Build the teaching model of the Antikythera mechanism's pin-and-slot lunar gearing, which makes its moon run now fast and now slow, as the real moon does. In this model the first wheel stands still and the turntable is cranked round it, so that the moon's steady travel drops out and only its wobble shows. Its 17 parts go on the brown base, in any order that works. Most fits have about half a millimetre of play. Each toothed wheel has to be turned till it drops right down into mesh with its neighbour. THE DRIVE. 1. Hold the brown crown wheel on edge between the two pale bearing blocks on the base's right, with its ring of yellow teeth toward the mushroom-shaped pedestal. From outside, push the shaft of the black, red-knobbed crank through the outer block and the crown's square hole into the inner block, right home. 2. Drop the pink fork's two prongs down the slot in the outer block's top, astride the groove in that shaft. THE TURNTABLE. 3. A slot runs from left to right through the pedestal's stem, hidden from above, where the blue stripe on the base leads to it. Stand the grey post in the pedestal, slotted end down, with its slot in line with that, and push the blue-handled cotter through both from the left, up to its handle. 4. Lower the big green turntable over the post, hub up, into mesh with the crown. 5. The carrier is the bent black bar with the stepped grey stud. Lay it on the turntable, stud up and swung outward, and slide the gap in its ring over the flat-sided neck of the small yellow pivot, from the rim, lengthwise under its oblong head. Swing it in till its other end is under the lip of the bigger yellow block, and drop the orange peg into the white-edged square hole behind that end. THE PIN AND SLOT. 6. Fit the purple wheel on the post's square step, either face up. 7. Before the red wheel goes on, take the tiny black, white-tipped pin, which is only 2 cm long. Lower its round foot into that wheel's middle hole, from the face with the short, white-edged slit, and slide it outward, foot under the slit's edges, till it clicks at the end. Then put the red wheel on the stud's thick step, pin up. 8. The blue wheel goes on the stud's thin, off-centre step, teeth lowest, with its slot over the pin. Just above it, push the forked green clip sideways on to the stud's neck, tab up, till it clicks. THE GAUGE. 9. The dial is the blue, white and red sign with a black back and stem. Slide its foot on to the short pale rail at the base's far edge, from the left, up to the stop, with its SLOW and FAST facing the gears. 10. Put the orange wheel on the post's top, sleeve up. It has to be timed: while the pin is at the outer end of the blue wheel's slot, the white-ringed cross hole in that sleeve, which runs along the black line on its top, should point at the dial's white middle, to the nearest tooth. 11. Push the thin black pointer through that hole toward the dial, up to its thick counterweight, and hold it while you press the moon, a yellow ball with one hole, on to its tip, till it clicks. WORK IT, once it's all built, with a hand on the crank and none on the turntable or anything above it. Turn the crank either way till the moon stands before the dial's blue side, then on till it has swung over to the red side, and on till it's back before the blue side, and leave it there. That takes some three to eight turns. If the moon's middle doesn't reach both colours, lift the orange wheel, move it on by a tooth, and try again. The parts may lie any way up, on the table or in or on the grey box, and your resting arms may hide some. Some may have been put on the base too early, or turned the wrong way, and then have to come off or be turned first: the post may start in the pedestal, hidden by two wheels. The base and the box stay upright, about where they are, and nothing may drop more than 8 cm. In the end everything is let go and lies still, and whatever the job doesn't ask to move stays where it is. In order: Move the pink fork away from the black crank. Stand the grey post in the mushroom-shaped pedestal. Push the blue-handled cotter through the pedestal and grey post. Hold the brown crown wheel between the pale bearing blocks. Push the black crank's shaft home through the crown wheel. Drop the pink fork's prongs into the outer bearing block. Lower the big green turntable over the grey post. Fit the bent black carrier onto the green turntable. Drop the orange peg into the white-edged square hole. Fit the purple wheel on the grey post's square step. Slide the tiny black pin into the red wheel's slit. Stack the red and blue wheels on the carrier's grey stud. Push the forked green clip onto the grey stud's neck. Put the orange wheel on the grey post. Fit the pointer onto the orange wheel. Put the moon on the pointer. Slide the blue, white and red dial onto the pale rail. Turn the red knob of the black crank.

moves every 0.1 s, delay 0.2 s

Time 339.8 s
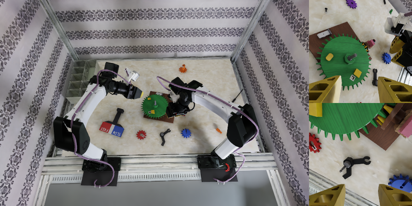C560 R522711348465593492585535540035 L485687365574567512557448436039

R499497515517475518500 L520526474480491524500
R499497515518475518500 L518529475482491525500
R496498511514481515500 L508523482488492520500
R496498510514483514500 L506524484491492520500
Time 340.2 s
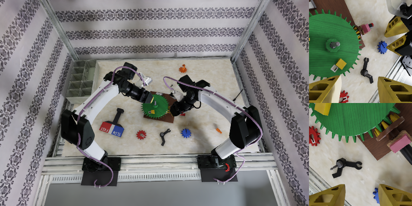C560 R526711351457590495571538559035 L494693358561579500567449446039

R496497510515483514500 L507527483493492521500
R497498509514485513500 L508525485494493519500
R498497511515485512500 L509529482495494520500
R497497511516484512500 L507531483497493520500
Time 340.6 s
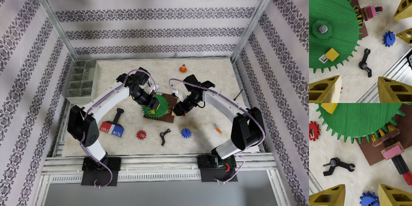C560 R528711354451587497560536572035 L499700352547588495576457452039

R498497510515485512500 L506530483499493520500
R499498510516485512500 L506532480500494521500
R499497510517485512500 L504534479502494522500
R498497510517485512500 L502534480503494522500
